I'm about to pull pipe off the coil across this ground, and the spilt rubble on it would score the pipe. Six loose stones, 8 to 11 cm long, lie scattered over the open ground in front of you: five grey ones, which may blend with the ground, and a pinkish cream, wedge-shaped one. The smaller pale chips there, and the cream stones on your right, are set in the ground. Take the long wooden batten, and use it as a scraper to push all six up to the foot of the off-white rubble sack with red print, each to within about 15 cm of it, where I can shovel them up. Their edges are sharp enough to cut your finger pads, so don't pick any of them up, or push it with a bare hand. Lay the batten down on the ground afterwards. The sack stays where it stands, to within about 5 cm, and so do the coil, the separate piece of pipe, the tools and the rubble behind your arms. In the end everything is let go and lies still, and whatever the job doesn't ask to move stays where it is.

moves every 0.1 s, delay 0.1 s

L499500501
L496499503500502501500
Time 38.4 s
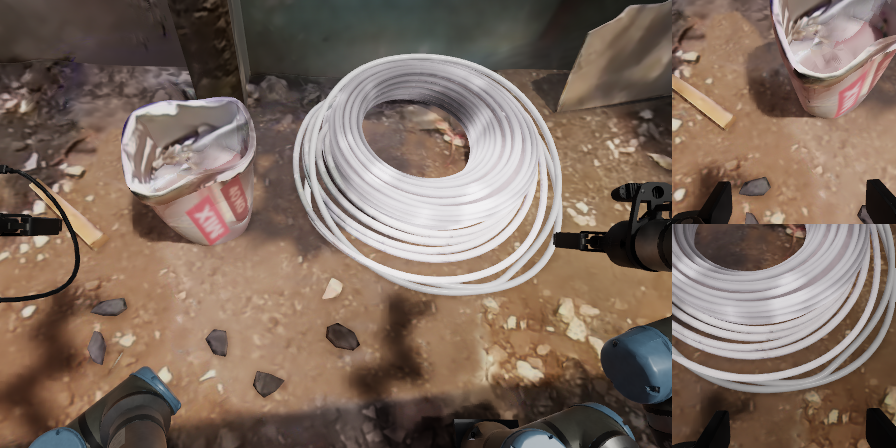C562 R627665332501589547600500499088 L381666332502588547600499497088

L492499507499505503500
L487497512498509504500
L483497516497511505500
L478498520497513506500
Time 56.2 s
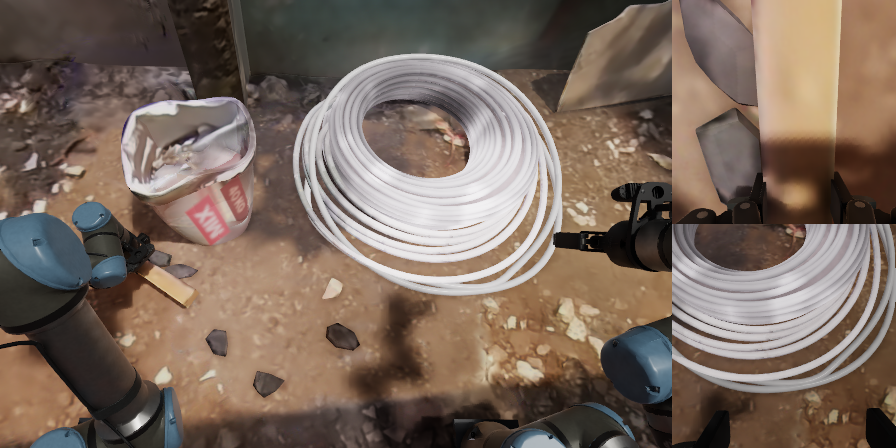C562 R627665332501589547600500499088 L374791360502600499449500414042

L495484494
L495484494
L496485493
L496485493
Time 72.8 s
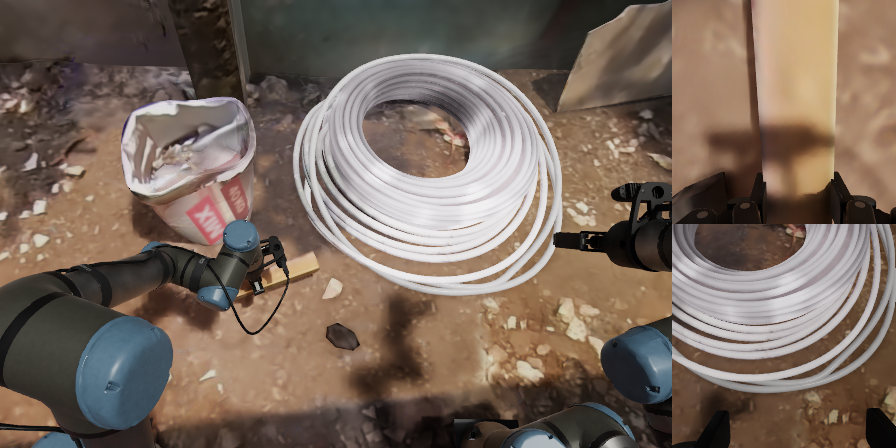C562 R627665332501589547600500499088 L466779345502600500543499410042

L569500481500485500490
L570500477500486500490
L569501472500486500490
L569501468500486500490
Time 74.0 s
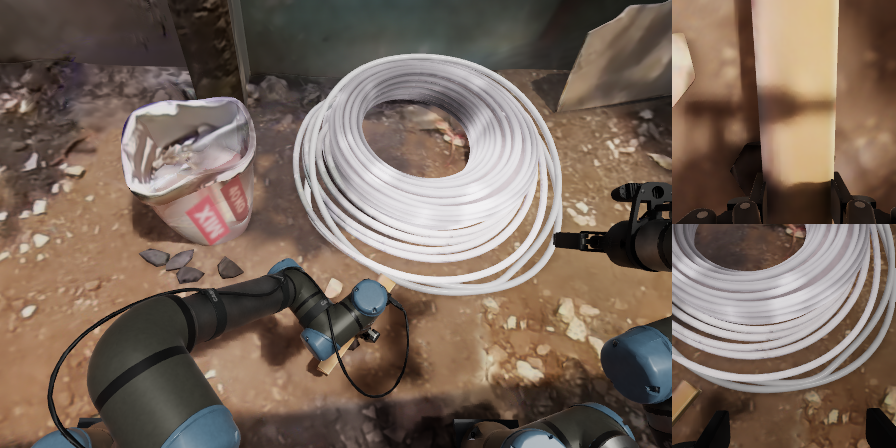C562 R627665332501589547600500499088 L534779312501600502582500442042

L529501468500493500490
L523501473500494500490
L517502480500496500490
L510501487
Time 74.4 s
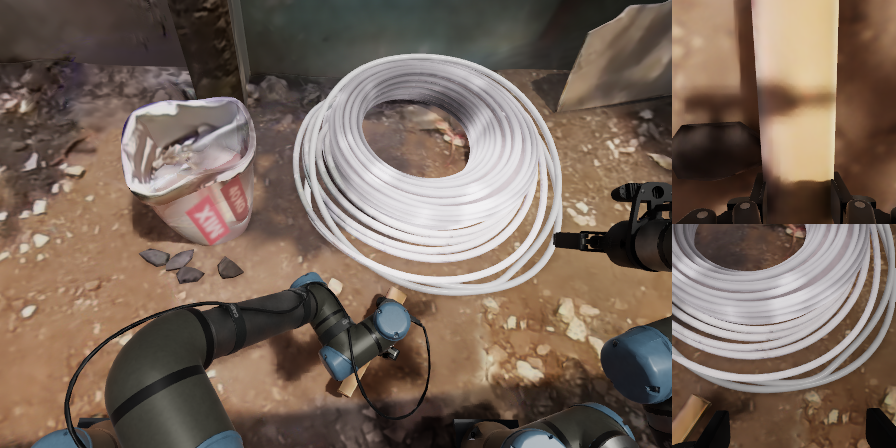C562 R627665332501589547600500499088 L544779301501600502586500450042

L504502495
L501501499
hold
hold
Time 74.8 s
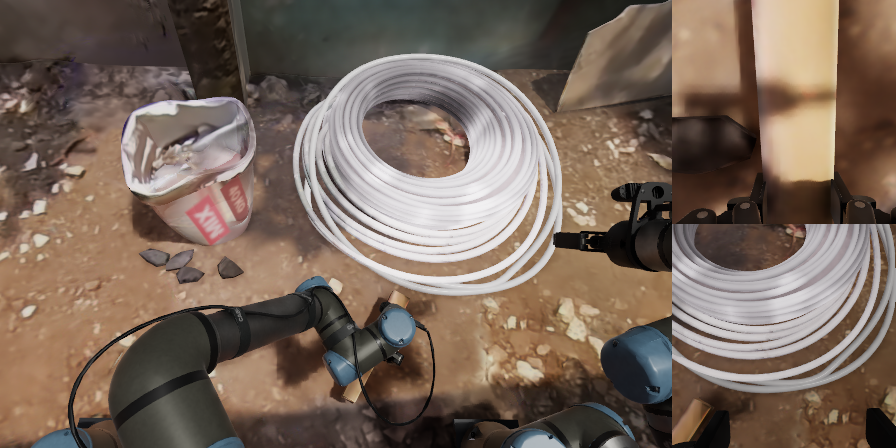C562 R627665332501589547600500499088 L546779299501600502587500450042

hold
L501507500
L501513499
L501517499
L500517499
L499517499
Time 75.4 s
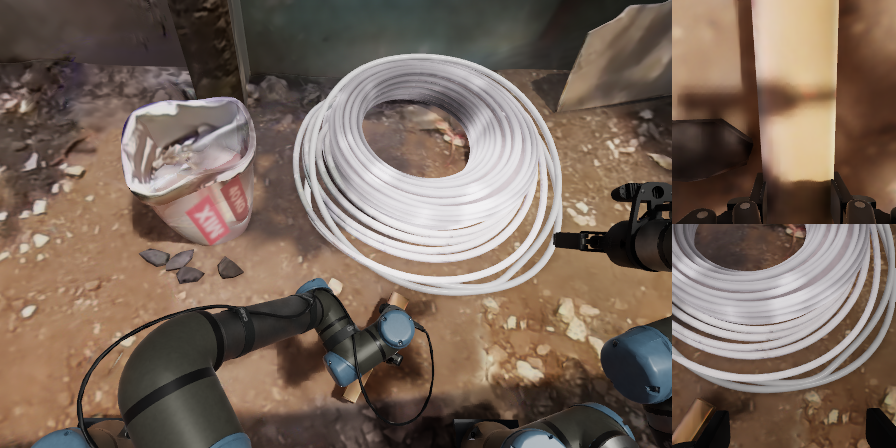C562 R627665332501589547600500499088 L546783299501600502587500450042

L500517499
L500517499
L500515499
L495509502
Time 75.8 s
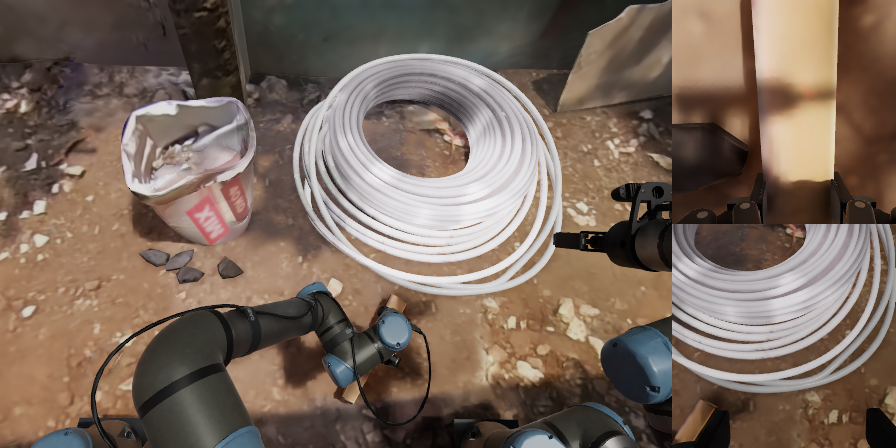C562 R627665332501589547600500499088 L546789299501600502587500450042

L489504505
L485502508500502500490
L487499510
L487499509501502499490
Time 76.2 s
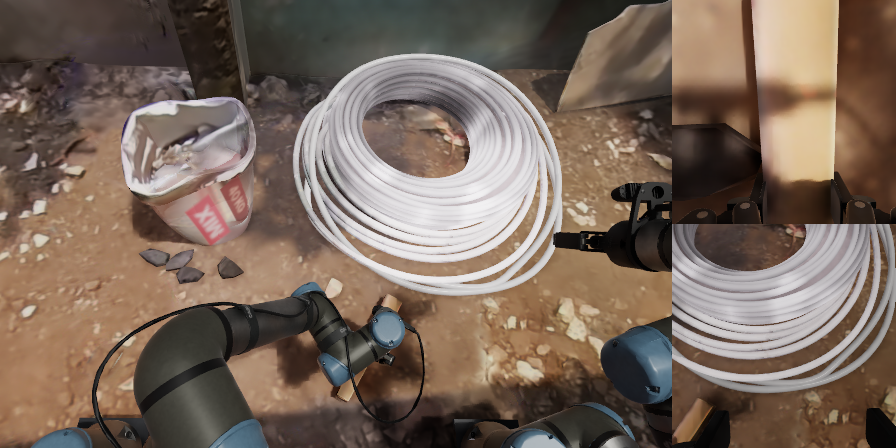C562 R627665332501589547600500499088 L542791300501600502586500449042

L486499509501502500490
L485499509
L486499510500502500490
L486498510
